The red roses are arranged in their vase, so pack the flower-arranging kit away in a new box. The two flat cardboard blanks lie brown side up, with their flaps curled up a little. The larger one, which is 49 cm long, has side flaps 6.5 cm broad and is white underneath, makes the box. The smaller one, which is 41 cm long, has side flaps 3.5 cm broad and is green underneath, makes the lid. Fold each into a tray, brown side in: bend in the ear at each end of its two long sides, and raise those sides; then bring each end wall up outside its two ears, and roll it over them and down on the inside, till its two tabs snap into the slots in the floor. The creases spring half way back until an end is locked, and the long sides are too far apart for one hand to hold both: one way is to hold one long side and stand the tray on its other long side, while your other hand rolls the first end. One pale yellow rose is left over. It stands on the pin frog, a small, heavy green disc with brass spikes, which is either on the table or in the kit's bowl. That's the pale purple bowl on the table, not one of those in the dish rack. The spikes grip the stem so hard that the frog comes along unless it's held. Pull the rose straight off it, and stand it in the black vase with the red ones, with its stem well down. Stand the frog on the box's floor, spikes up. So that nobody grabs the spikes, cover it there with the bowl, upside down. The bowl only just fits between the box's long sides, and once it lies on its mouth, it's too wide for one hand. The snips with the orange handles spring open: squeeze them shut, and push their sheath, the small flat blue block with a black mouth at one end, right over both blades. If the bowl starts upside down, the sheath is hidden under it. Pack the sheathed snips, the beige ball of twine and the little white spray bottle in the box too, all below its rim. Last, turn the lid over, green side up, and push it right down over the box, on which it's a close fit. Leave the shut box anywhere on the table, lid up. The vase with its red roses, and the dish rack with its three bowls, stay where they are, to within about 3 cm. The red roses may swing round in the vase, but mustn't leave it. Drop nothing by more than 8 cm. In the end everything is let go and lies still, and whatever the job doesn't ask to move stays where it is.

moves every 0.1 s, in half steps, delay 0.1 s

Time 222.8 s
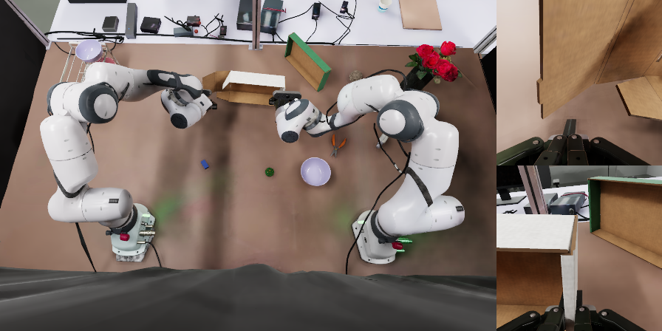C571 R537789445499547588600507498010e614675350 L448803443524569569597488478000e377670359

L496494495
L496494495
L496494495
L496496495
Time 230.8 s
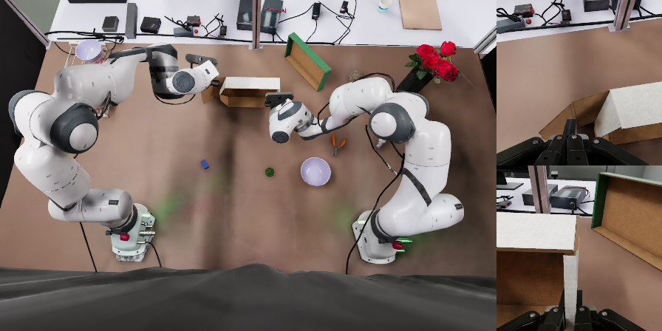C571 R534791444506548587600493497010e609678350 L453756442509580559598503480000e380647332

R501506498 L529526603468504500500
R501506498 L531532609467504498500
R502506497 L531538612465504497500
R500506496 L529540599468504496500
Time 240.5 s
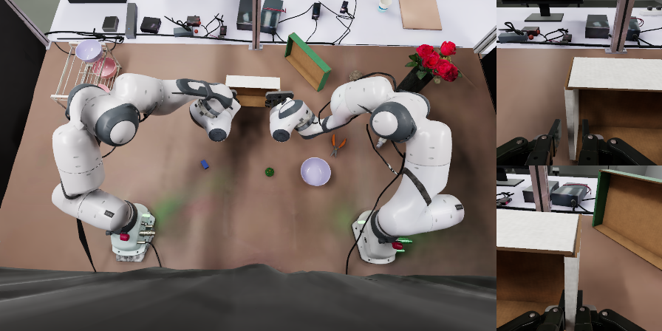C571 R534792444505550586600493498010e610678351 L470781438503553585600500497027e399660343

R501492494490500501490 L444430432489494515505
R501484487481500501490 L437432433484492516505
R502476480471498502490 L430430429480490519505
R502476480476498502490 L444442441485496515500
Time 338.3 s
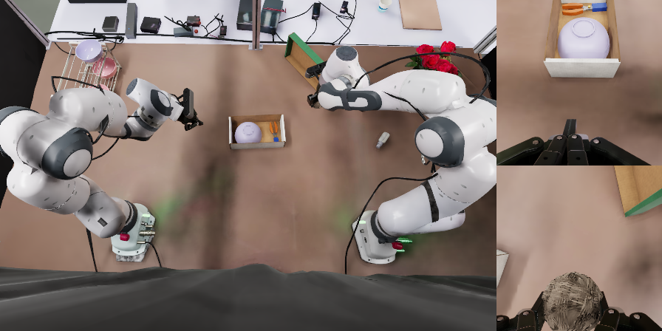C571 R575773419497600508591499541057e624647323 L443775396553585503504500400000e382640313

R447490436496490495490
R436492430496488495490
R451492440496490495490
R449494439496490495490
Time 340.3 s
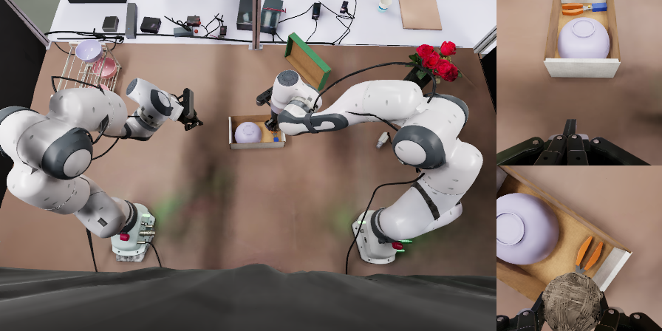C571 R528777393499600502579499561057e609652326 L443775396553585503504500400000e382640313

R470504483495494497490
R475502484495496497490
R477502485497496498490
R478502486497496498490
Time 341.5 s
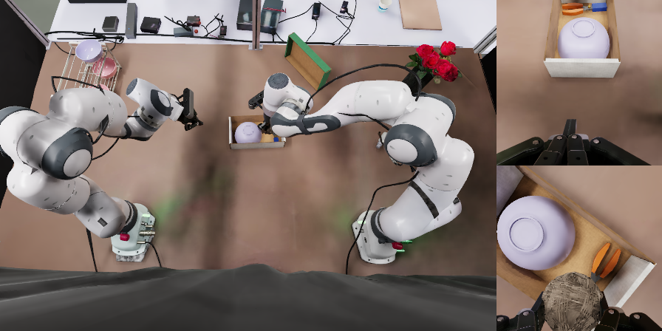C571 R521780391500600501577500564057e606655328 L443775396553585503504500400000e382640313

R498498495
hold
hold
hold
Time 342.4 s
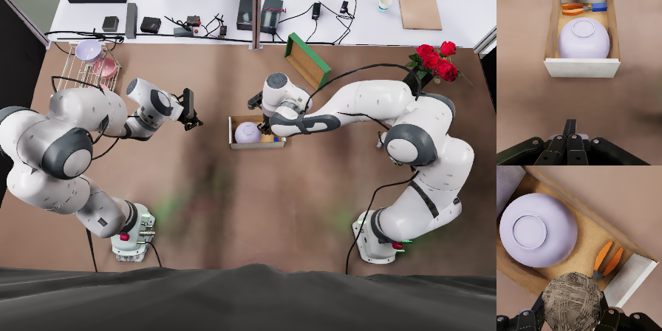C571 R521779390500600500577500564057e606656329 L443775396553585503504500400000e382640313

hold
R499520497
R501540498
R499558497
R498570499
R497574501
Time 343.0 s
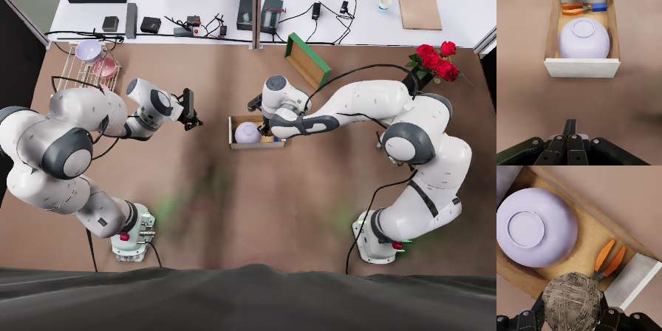C571 R521784389501600499576500565057e605657331 L443775396553585503504500400000e382640313

R498572503
R498564503
R498556503
R495544504
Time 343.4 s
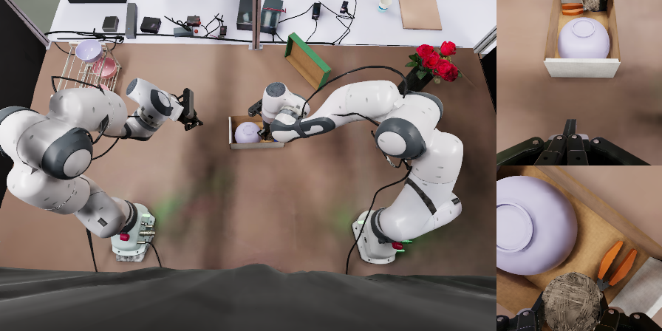C571 R522794389501600498576501565057e604662335 L443775396553585503504500400000e382640313

R494534503
R493528505
R494526506
R494518506504500500514
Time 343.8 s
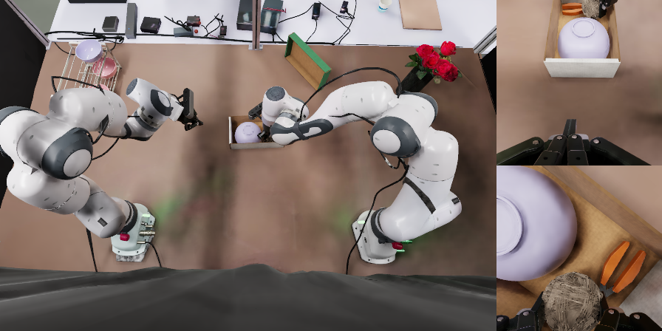C571 R522799389500600498576501565057e603664337 L443775396553585503504500400000e382640313

R494512506504500500509
R494508506504500500509
R496504507
R497504505
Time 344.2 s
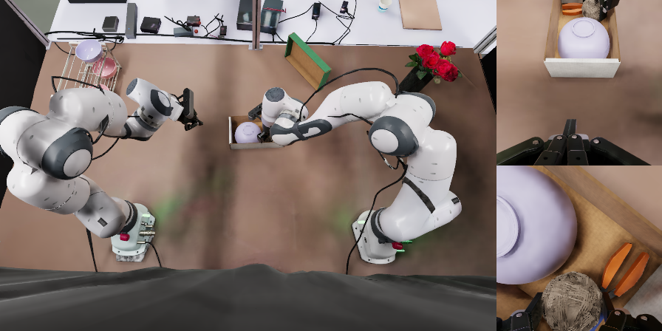C571 R522801389500600498576501565066e602665338 L443775396553585503504500400000e382640313

R498504503
hold
hold
hold
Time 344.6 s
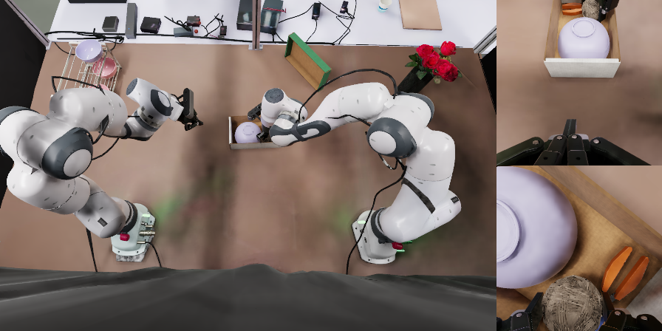C571 R521801390500600500576500565066e601665337 L443775396553585503504500400000e382640314

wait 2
R503454499
R504406497
R529370498501508498500
R556346490501514498500
R587374480501520498500
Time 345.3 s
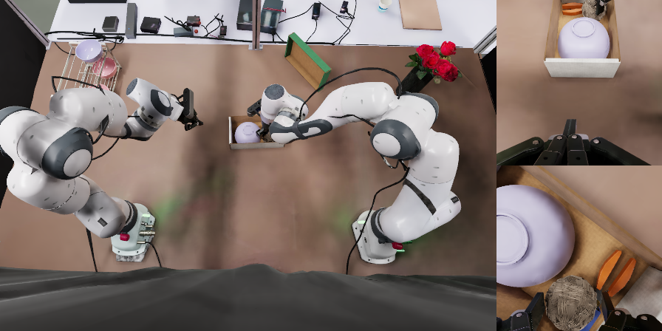C571 R521792392500600502577498563066e603661334 L443775396553585503504500400000e382640314

R611416470502524497500
R624456462500526496500
R598480461499520497500
R592488467500522500500
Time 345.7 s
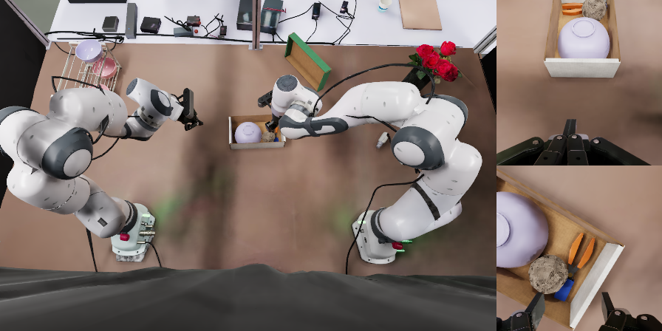C571 R533780393503600506584495554066e609651325 L443775396553585503504500400000e382640314

R592488471502524501500
R601488474503526499500
R587484475502522501500
R590482475503522502500
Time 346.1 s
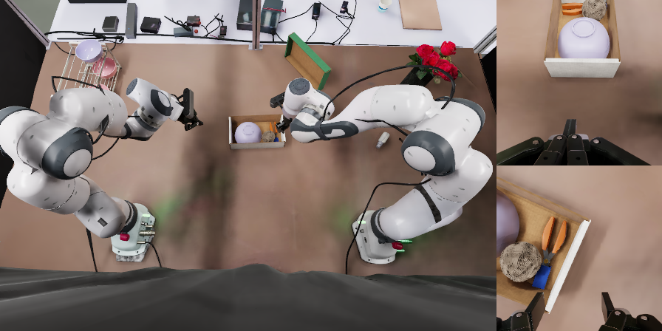C571 R545780391505600507589492545066e614647319 L443775396553585503504500400000e382640314

R594482475503524502500
R603482475504526500500
R586482477503522502500
R589482476503522502500
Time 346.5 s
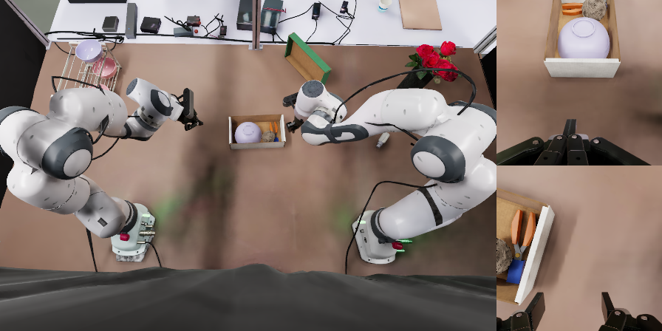C571 R557779391507599509594491534066e617644314 L443775396553585503504500400000e382640314

R592482476503524502500
R603484475504528500500
R586484477503522502500
R588484478503522502500
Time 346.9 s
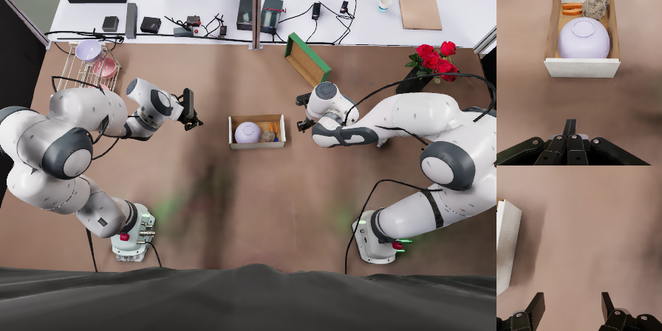C571 R569779390508599511597490523066e621641309 L443775396553585503504500400000e382640314

R591484477503524502500
R602484477506528501500
R583486478503522502500
R588486478506522501500
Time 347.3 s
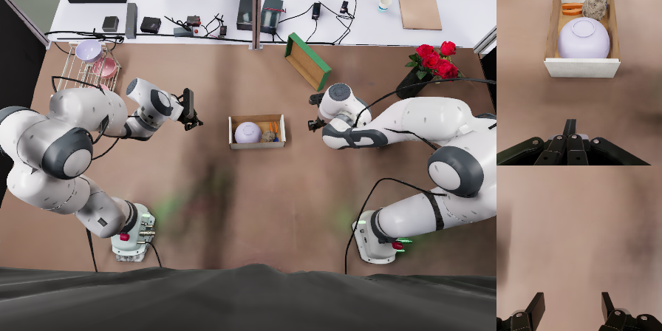C571 R581778389510599512599489511066e624639304 L443775396553585503504500400000e382640314

R591484477506524501500
R601484479506526501500
R587486480506520501500
R590486482506522501500
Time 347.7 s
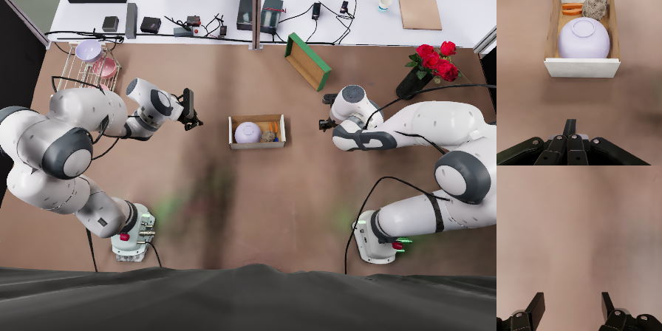C571 R593778388510599513599490499066e626638299 L443775396553585503504500400000e382640314

R593486481506524501500
R603486480507526499500
R586486482507520499500
R590490482507520499495
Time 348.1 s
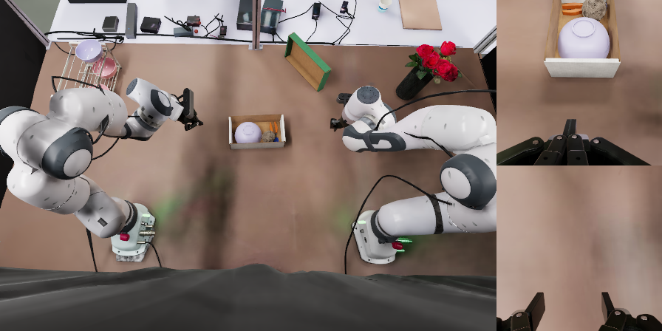C571 R605777388511598514599491487066e629637295 L443775396553585503504500400000e382640314

R593492481507522499495
R604494483507524499500
R588494483507520499500
R588496483507520499500
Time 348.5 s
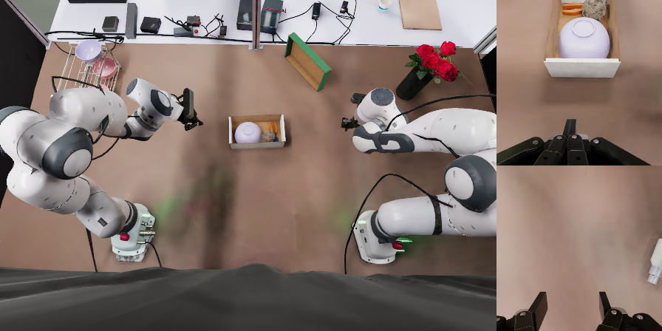C571 R617778387512598515596492475061e631636293 L443775396553585503504500400000e382640314

R590500482507522499500
R600504481507524499500
R584502481507520499500
R586502482506520501500
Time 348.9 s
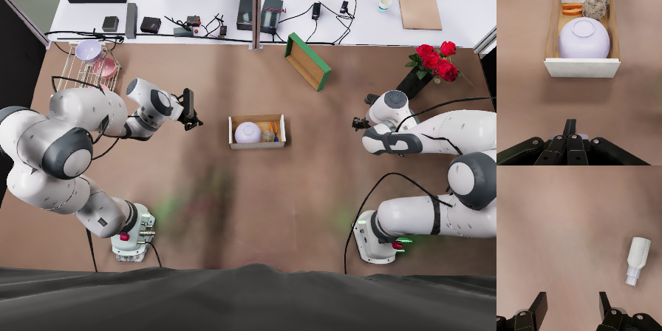C571 R629779386513598516593494464061e633636292 L443775396553585503504500400000e382640314

R588504483506522501500
R595506482506524501500
R580506483506520501500
R572508483504518500500
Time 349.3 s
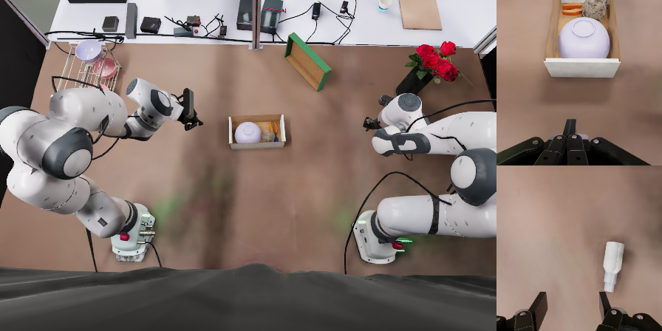C571 R641780386513598517588496453061e635636292 L443775396553585503504500400000e382640314

R559508485504516500500
R553510486504514500500
R548510488502512501500
R544512488502510501500
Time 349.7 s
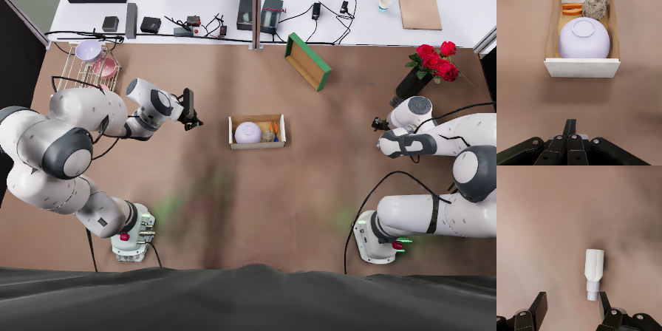C571 R650781385514597519584498445061e636636292 L443775396553585503504500400000e382640314

R535512490502506501500
R531512490502506501500
R529510489
R529510489500506500500
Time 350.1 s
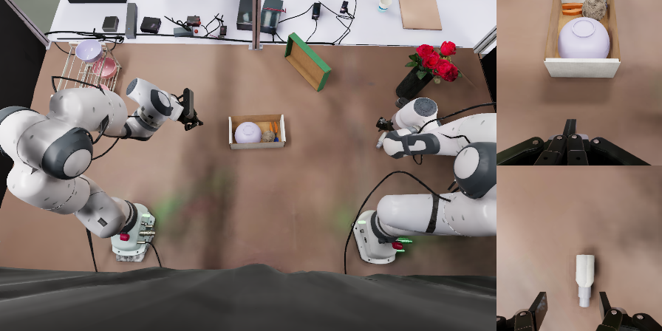C571 R654781385514597519581500442061e637637293 L443775396553585503504500400000e382640314

R529510489
R524508490
R518508492
R514506492
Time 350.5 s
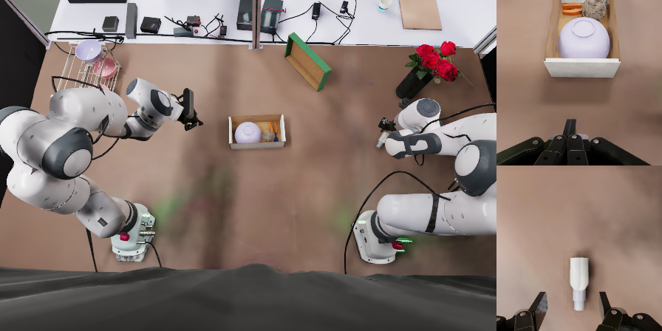C571 R657782384514597519580500440061e638637293 L443775396553585503504500400000e382640314

R511506492
R511504492
R511504492
R508504493
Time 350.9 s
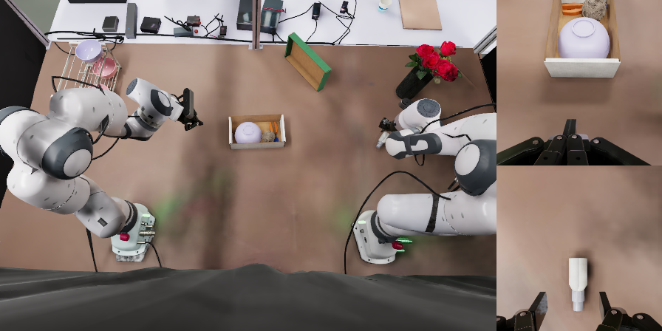C571 R657782384515597519580500440061e638637294 L443775396553585503504500400000e382640314

R505504496
R500504496
R497502498
hold
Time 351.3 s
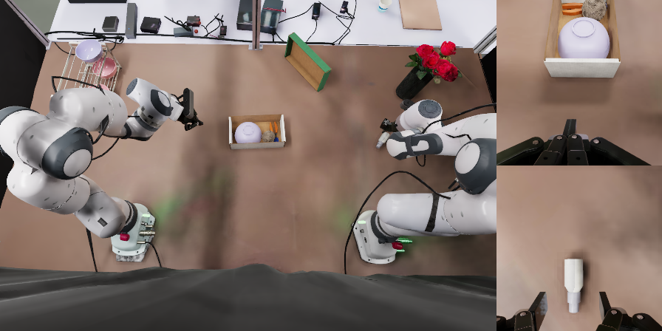C571 R658783383515597519580500440061e638637294 L443775396553585503504500400000e382640314

hold
hold
hold
hold
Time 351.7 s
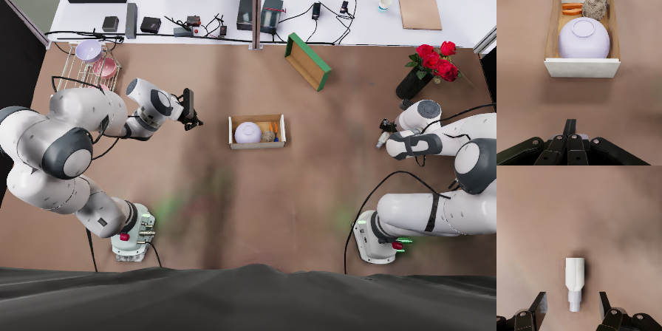C571 R658783383515597519580500440061e638637295 L443775396553585503504500400000e382640314

R505526507500502500500
R508556514
R507558516
R511574522498506503500
R512580532498506503500
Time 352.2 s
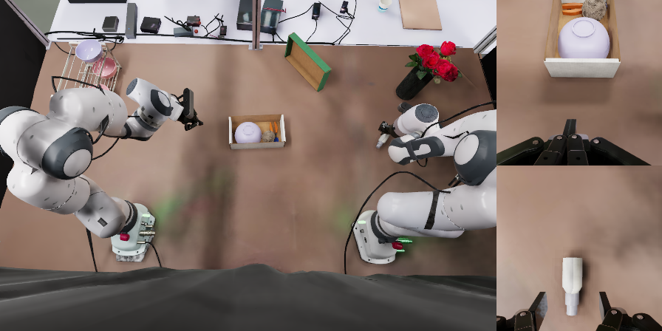C571 R659788383515597520580500441061e640638300 L443775396553585503504500400000e382640314

R513574535499506502495
R516570532500506500495
R517564530498504499495
R516558529
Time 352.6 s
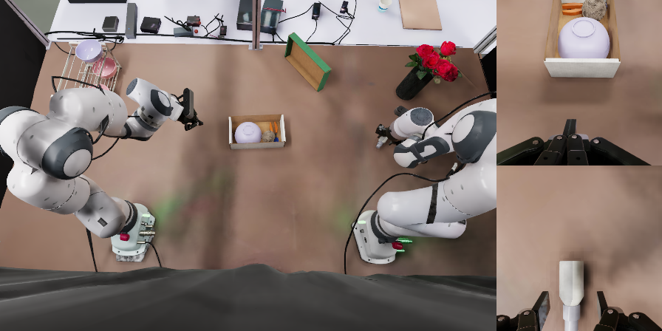C571 R660798384513597519580501440056e645642313 L443775396553585503504500400000e382640314

R509538528
R507522525
R506508522502502497460
R506500517502502497460
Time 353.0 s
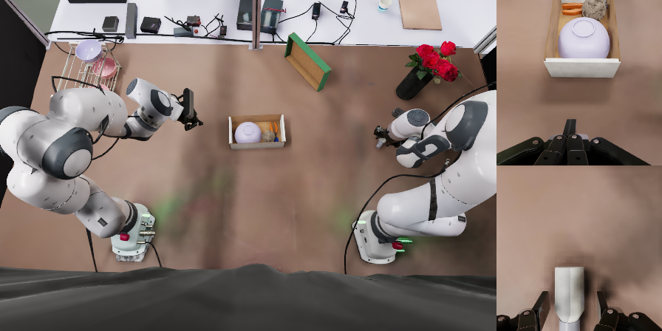C571 R660804386513598518580501440055e646646321 L443775396553585503504500400000e382640314

R507498516502504497460
R508498514502504497462
R505498512502502497468
R504500509499502497468
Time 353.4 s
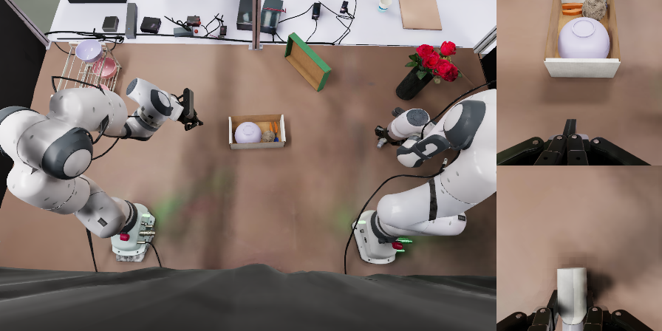C571 R661804387514597519579501439031e646647322 L443775396553585503504500400000e382640314

R502502505499500497468
hold
hold
R502502497
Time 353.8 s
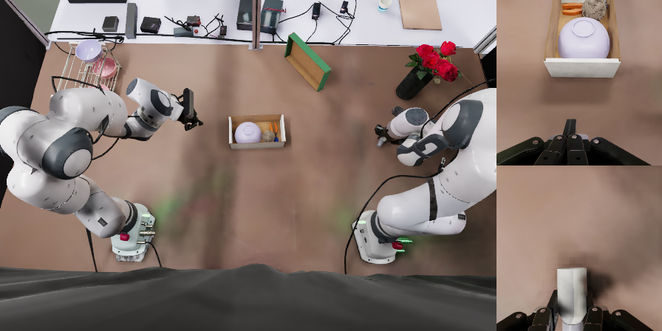C571 R661804388514597519579500439031e645647323 L443775396553585503504500400000e382640314

R504500497
R489456496498494495490
R473412494499488490490
R444380494499482486490
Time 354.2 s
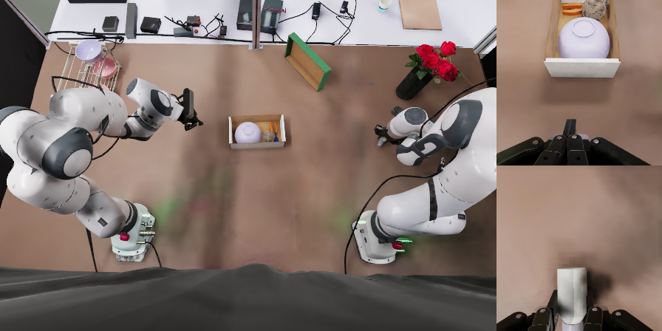C571 R661804389516597518580498440031e644646321 L443775396553585503504500400000e382640314

R423356482501478482490
R413376472502480485490
R409406470501482487490
R407436473499482490490
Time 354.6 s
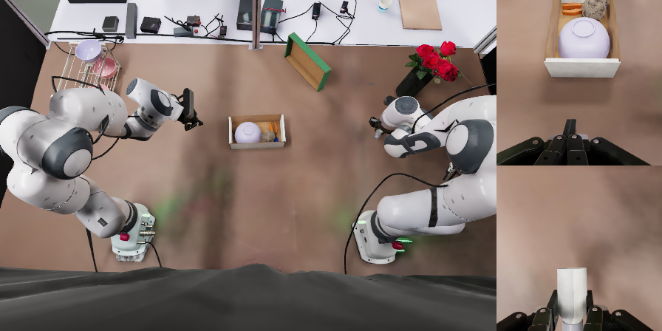C571 R650788392522595520585492447031e638640307 L443775396553585503504500400000e382640314

R408464480498484492490
R406478488498486492490
R405484493498488495490
R436484496498492495490
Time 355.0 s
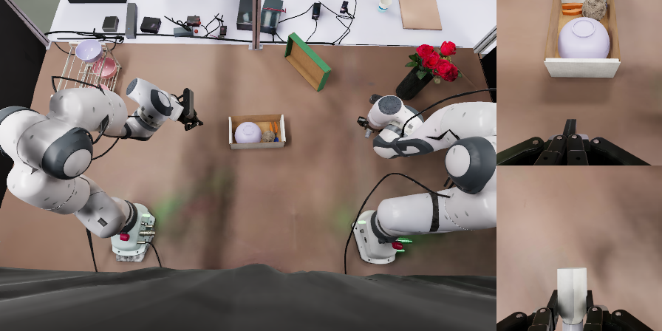C571 R635783391525594522589487455031e634638300 L443775396553585503504500400000e382640314

R436482503500492496490
R433482506500492496490
R417482509498490495490
R434486504497494496490
